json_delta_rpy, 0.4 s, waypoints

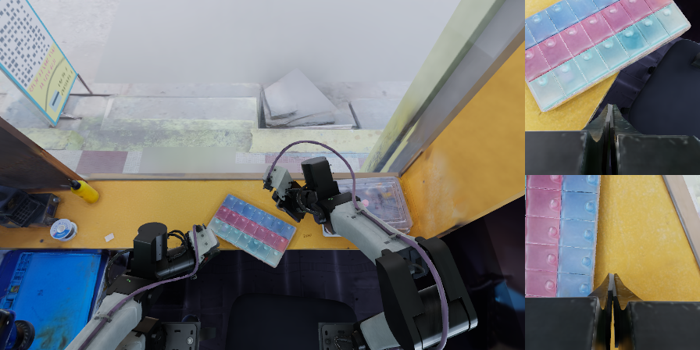R 326 -57 57, 30 67 -68, 91 -42 -1, 0. L 203 111 57, 42 -76 -50, -87 -49 1, 0. Camera 33 -19 844, 44 1 -90, 0 -100 -1

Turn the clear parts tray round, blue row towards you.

{"right": {"position": {"x": 2.0, "y": 4.0, "z": -12.0}, "rotation": {"roll": -0.3, "pitch": 0.1, "yaw": -0.4}}, "left": {"position": {"x": 10.0, "y": -2.0, "z": -18.0}, "rotation": {"roll": 0.1, "pitch": 0.0, "yaw": -4.0}}}
